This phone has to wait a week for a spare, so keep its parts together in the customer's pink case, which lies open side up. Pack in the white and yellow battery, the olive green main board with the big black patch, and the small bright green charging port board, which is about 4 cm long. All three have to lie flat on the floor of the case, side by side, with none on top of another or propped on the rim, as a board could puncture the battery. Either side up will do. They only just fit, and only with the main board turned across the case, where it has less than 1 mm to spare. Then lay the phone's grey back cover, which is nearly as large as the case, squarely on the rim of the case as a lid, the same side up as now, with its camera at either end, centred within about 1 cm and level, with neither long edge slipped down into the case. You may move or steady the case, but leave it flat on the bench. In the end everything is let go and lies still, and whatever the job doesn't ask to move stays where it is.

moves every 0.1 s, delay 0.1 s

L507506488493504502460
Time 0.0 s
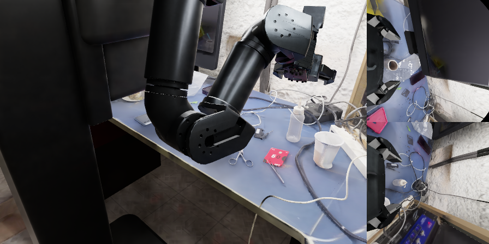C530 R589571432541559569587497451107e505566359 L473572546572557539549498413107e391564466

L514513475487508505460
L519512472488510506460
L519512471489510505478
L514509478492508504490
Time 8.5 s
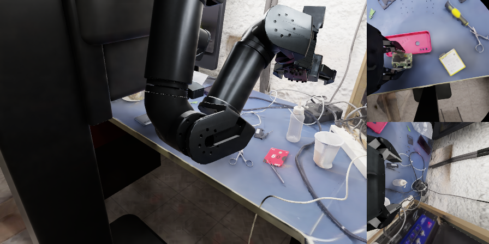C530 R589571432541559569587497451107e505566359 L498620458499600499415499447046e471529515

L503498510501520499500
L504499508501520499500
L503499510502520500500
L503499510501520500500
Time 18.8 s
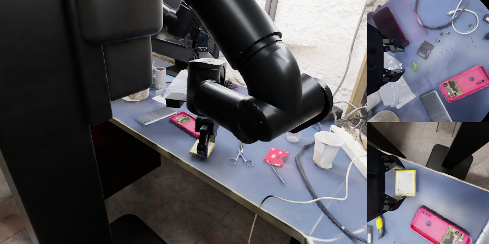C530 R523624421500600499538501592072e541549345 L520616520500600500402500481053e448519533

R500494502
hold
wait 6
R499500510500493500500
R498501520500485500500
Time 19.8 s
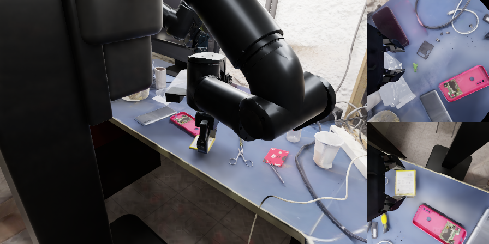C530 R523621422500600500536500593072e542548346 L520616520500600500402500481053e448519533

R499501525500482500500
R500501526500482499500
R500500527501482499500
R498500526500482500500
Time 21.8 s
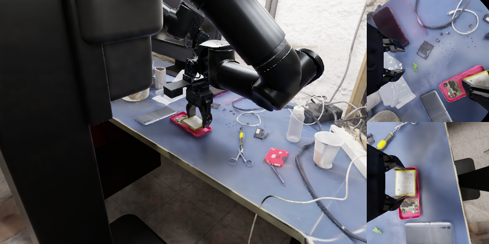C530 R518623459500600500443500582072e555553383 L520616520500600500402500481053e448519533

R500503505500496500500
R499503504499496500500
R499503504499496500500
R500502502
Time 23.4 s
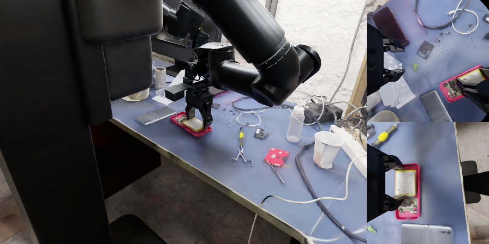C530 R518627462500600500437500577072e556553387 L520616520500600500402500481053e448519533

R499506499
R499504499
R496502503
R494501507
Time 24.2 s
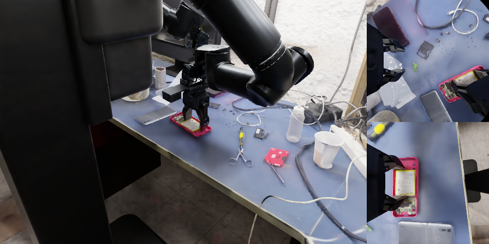C530 R516629464500600499437500577072e554554390 L520616520500600500402500481053e448519533

hold
hold
hold
hold
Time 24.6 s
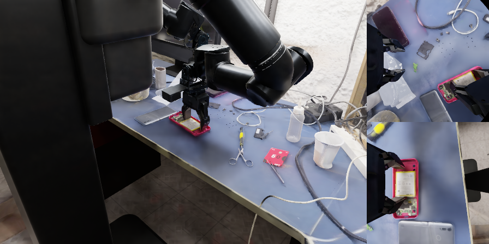C530 R515629464500600500437500578080e553555391 L520616520500600500402500481053e448519533

R498499497498500498500
R497497494495500496500
R498497492495499496500
R502497491495499496500
R507497490495500496500
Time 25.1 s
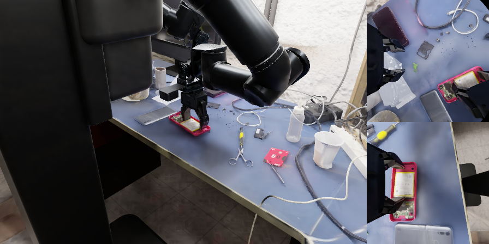C530 R515628461505600493437509577080e553555392 L520616520500600500402500481053e448519533

R508497491495500496500e508493505
R508499491497500498500e511491503
R509499493
R507499494
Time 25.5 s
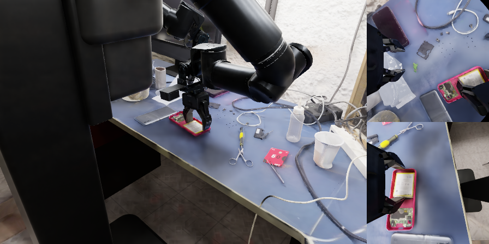C530 R518627458509599488438515577080e555553392 L520616520500600500402500481053e448519533

R504500495
R502494498503500502500
R500488500505500504500e512489491
R500479500508500506500e516485485
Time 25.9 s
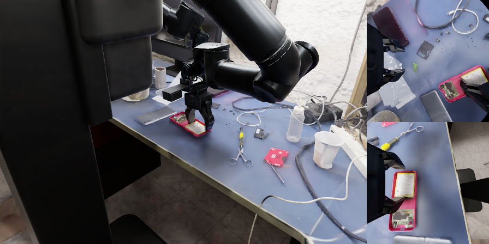C530 R519626457507599490438512577080e557551389 L520616520500600500402500481053e448519533

R502472501510499507500
R503482500506500504500
R503494500
R500499500
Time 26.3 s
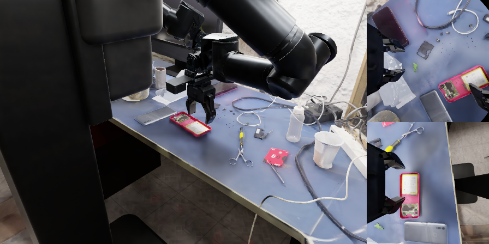C530 R519618457500600500437500578080e562547384 L520616520500600500402500481053e448519533

hold
hold
R507493491500507500500 L494508491500503500500
R513486482500513500500 L489515483500506500500
R515486476500515500500 L484521477500508501500
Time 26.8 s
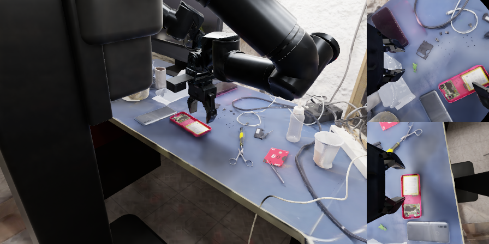C530 R520617456500600500440500580080e562546382 L520616519501600500402501482053e448519533

R515488474500515500500 L483521477500508501500
R516490473499515500500 L489519484499505500500
R516491473499516500500 L494518493
R516491473500516501500 L497513499
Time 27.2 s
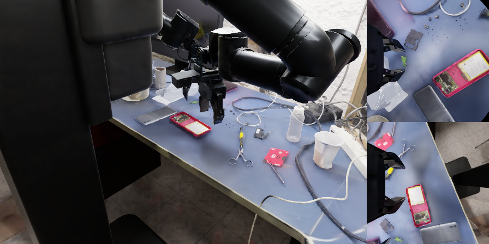C530 R528611445500600500463500593080e564541368 L515625511501600500400501491053e447523532

R515491473500515501500 L498510499
R517491473499515500500 L499506499
R516492473499515500500 L498504499
R516492473500515500500 L498503499500500501477
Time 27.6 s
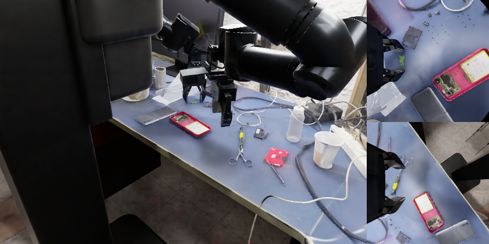C530 R535607435500600500485500599080e565533357 L515627511501600500400501491053e448525531

R516491473500516500500 L498503499500500501477
R516491473499516500500 L499501499500500500485
R516491473499515500500 L499501499500500500494
R516491474499514500500 L499501499500500500494
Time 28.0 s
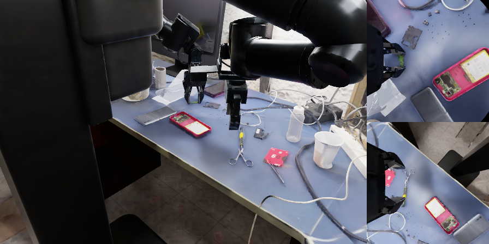C530 R541604426500600500506500600080e565525348 L515628511500600500400500491037e448525531

R515492477499513500500 L498501499500500500494
R511494484500509499500 L498501499500500500504
R505497492500504499500
R500499497
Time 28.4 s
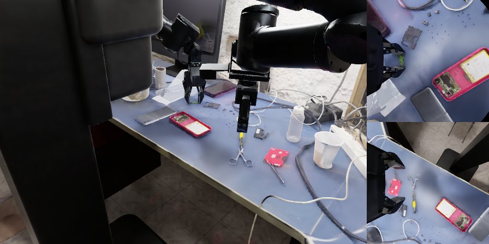C530 R547601417500600500524500597080e565514343 L515628511501600500400501491037e448525531

L499495500
L499489500
L501486501
L504486503
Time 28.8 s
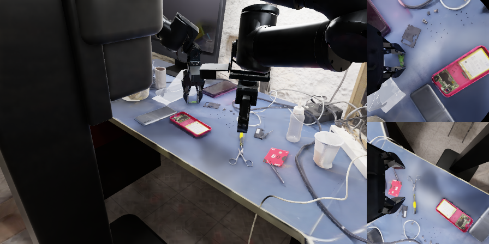C530 R547601417500600500524500597080e565514342 L514627510500600500400500492037e447524532

L504487502
L504488502
L504490502
L504491503
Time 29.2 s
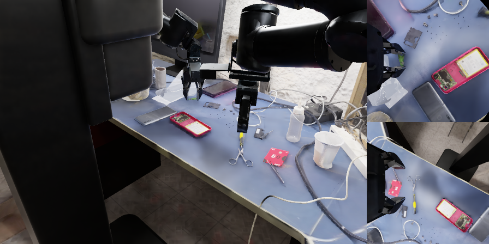C530 R547601417500600500524500597080e565514342 L514623510500600500400500492037e447522533

L504491503
L504491502
L504492502
L504494502
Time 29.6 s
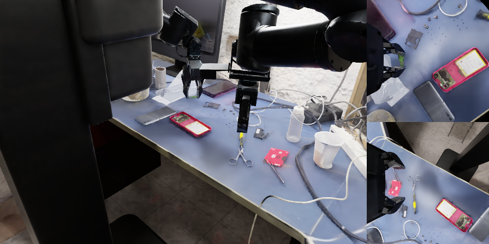C530 R547601417500600500524500597080e565514342 L514621511500600500400500492037e446521533

L504495502
L504496502
L504496502
L503497501
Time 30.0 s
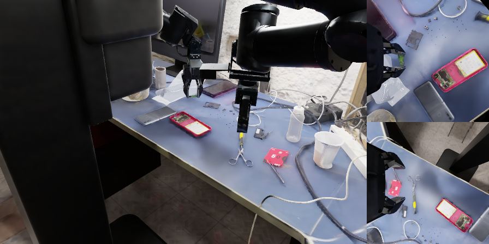C530 R547601417500600500524500597080e565514342 L514620511500600500400500491037e446521533

L502498501
Le498504499
Le498504499
L499502499
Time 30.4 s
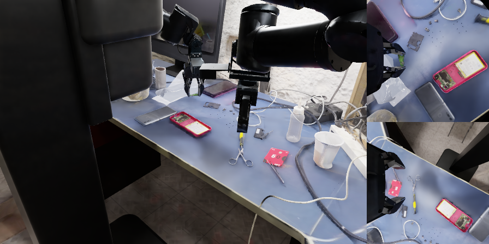C530 R547601417500600500524500597080e565514342 L515619511500600501400500492037e446521533

hold
hold
hold
hold
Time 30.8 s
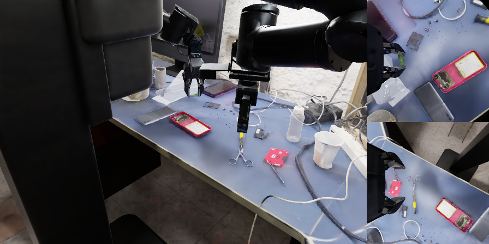C530 R547601417500600500524500597080e565514342 L515619511500600500400500491037e446521533

hold
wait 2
L497500485500495500500
L494501470500489500500
L494501458498489500500
